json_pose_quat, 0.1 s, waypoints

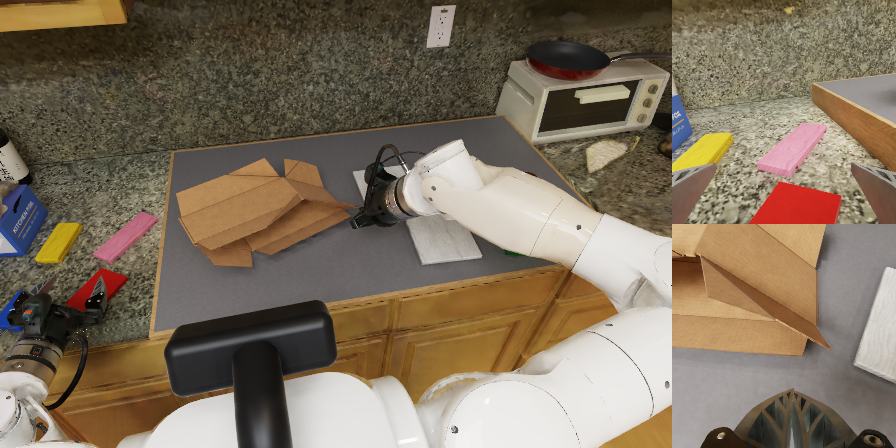R 505 -212 129, 61 28 -74, 45 -89 3, 0. L 485 356 83, 99 -13 -10, -14 -99 -9, 84. Camera -118 -31 735, 71 -14 -69, -19 -98 0
{"right": {"position": [0.505, -0.212, 0.129], "rotation": [0.068, -0.905, -0.223, -0.355], "gripper": 0.000}, "left": {"position": [0.485, 0.356, 0.083], "rotation": [0.012, 0.736, -0.083, 0.672], "gripper": 0.084}}

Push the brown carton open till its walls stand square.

{"right": {"position": [0.503, -0.204, 0.130], "rotation": [0.075, -0.910, -0.211, -0.348]}}
